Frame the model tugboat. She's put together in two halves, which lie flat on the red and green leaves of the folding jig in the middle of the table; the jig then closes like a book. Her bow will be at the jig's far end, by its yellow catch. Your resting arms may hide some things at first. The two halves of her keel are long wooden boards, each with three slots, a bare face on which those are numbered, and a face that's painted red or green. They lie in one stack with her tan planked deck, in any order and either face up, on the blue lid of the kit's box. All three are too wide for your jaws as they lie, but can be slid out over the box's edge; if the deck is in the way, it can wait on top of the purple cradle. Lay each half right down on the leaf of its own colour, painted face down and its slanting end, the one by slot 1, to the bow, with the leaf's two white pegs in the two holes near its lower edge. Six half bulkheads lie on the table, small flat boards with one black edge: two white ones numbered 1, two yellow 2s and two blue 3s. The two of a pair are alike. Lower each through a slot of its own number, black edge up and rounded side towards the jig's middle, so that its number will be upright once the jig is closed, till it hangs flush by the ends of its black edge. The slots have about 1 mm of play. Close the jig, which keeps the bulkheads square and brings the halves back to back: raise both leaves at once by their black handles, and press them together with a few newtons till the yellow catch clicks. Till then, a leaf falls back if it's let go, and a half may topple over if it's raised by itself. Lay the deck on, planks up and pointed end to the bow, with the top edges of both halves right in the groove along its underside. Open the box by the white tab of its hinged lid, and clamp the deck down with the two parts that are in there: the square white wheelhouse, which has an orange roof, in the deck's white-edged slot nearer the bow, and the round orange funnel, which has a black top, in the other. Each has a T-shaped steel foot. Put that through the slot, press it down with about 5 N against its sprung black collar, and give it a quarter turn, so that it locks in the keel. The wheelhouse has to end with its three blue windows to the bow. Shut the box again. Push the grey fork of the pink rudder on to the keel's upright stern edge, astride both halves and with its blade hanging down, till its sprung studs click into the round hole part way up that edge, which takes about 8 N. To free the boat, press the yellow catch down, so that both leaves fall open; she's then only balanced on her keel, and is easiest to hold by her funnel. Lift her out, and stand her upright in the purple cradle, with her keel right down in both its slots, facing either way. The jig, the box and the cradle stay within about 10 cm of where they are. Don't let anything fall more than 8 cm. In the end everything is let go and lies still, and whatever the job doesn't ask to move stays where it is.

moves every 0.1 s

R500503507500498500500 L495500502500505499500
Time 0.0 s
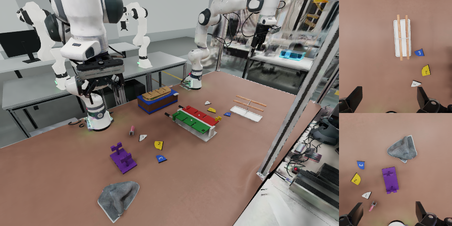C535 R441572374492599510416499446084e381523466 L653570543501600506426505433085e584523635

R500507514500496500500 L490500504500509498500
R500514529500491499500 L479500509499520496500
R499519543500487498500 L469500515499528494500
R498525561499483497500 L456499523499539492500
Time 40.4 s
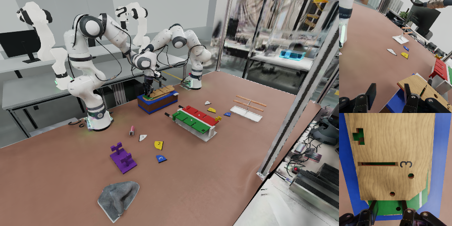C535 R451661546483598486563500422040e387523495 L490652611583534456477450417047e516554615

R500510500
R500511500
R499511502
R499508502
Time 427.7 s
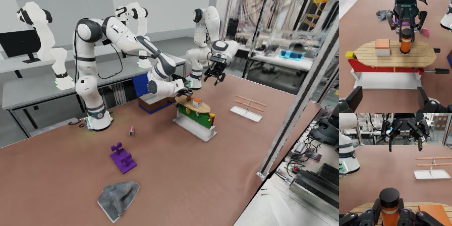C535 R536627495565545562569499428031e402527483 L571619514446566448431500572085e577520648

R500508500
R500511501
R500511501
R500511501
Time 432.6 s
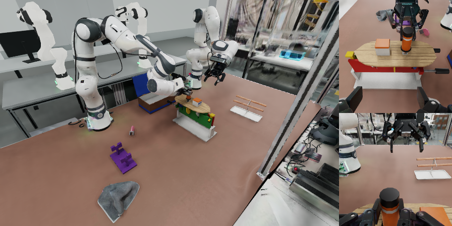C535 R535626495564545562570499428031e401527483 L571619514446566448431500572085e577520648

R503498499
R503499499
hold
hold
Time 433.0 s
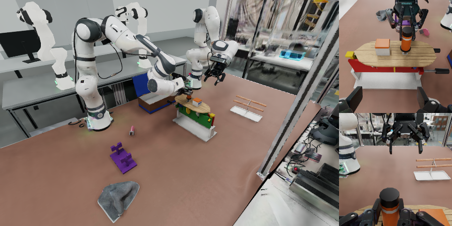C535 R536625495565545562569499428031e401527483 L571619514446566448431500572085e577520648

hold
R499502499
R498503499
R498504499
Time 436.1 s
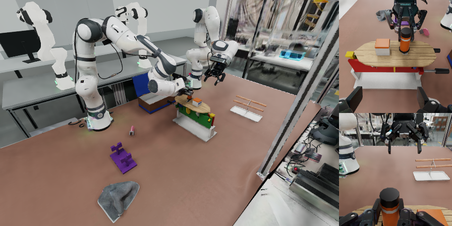C535 R537625495565544562569499428031e402527483 L571619514446566448431500572085e577520648

R495494502
R496498501
R495502501
R495505501
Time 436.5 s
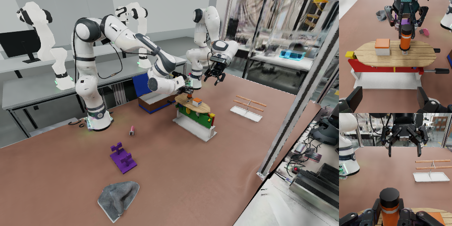C535 R536623495565545562569499428031e401527482 L571619514446566448431500572085e577520648

R496505501
R498502500
R499500500
hold
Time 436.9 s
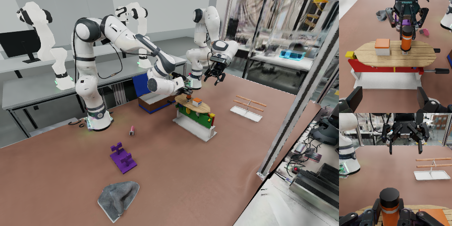C535 R536624495565545562569499428031e401527482 L571619514446566448431500572085e577520648

hold
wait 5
R499501499501500498490
R498502499502500497490
R498503498503500496490
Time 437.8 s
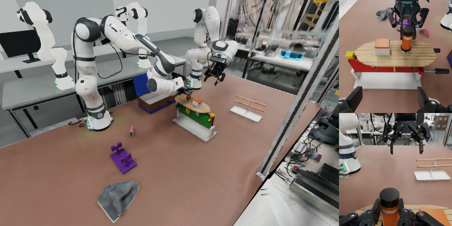C535 R535625495564545562570499429031e401527482 L571619514446566448431500572085e577520648

R499502497505501495490
R500501495506502494490
R501502493506502494490
R502501493505502495490
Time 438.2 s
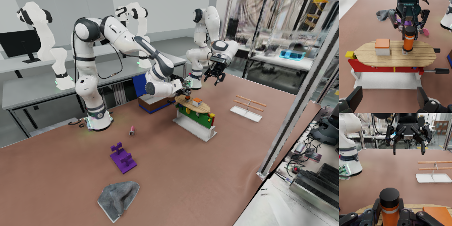C535 R533626496565540564570499429031e400527482 L571619514446566448431500572085e577520648

R504501493504502496490
R506500494503502497490
R507500495502502498490
R508500496502502498490
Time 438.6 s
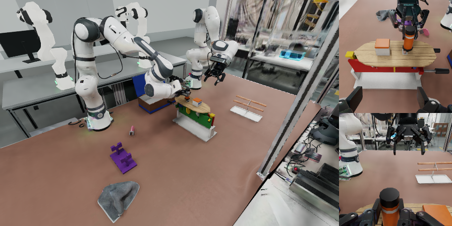C535 R532626495566539564570499429031e401527482 L571619514446566448431500572085e577520648

R508500496502502498490
R507501496502502498490
R506502496
R504504497
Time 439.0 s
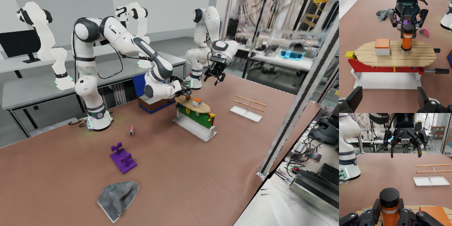C535 R533625494568536564569499428031e401527481 L571619514446566448431500572085e577520648

R503504499
R503503501
R503500501
R503499501
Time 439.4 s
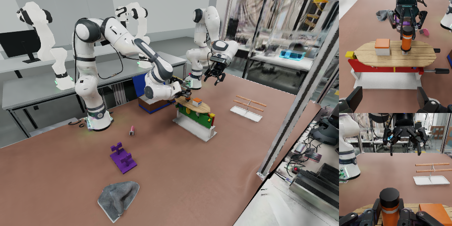C535 R534626494568536564569499427031e402527481 L571619514446566448431500572085e577520648

R503498501
R503499501
R502500501
hold
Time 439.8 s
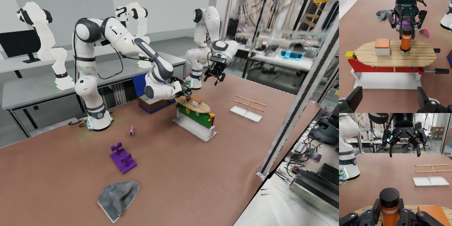C535 R534625494568536564569498427031e402527481 L571619514446566448431500572085e577520648

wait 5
R500501500
R500502500
R500503500
R499504500
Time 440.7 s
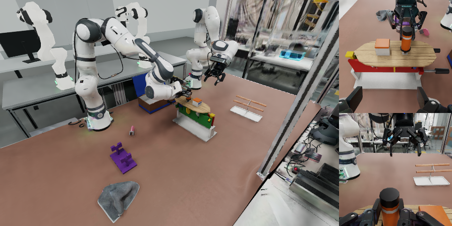C535 R534626494568536564569498428031e402527482 L571619514446566448431500572085e577520648

R499505500
R499505500
R499505501
R499505501
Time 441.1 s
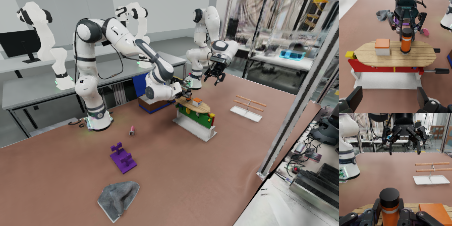C535 R534627494568537564569499427031e403528482 L571619514446566448431500572085e577520648

R499506501
R498508501
R498510501
R498510501
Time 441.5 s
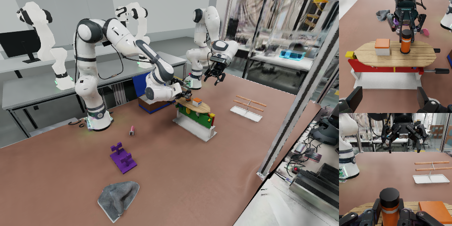C535 R534629494568537563568499427031e404528482 L571619514446566448431500572085e577520648

R498507501
R499504502
R499501502
R499501501
R498501501
R498501501
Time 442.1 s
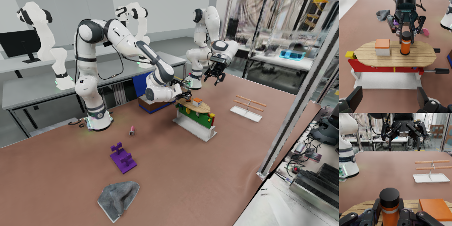C535 R534630494568537563568499427031e405528482 L571619514446566448431500572085e577520648

R498501501
hold
hold
hold
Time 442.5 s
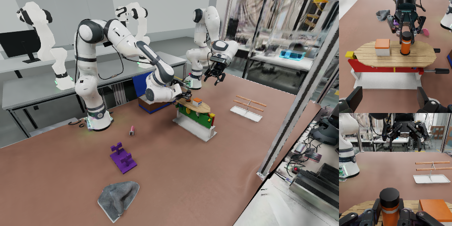C535 R534630494568536564569498427031e405528482 L571619514446566448431500572085e577520648

hold
hold
hold
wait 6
R499501501500500501519 L495499497502502497500
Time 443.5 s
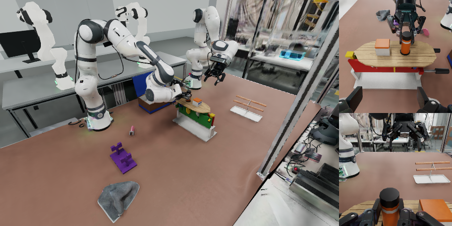C535 R534630494568536564569498427031e405529482 L571619514446566448431500572085e576520648

R499501501500500501519 L490497494503503494500
R499501501500500501519 L478494487506507486500
R500500500500500500510 L468491480510510479500
R496493493 L456486468513513471500
